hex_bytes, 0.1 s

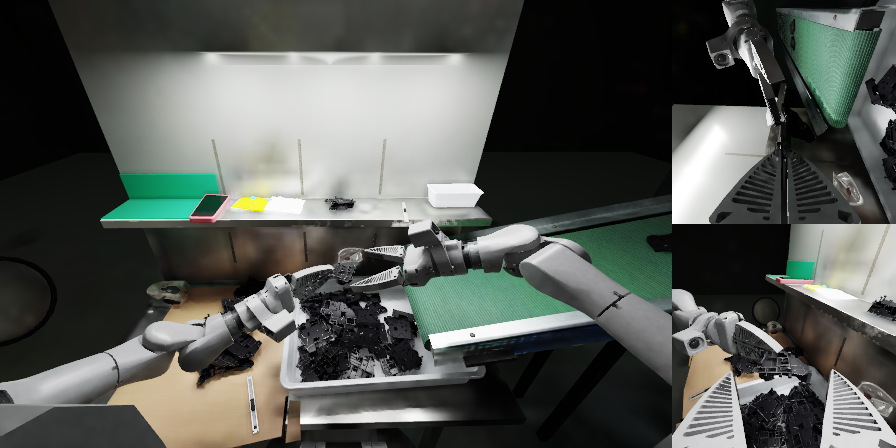R 69 443 532, -84 42 33, 33 -8 94, 119. L -18 464 549, 80 -10 59, 10 99 4, 4. Base. Camera 759, 0 51 86, 100 0 0

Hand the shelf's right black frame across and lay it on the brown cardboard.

7E680374A80080080001081B80D7ED7FA7EB7E8FED800800800
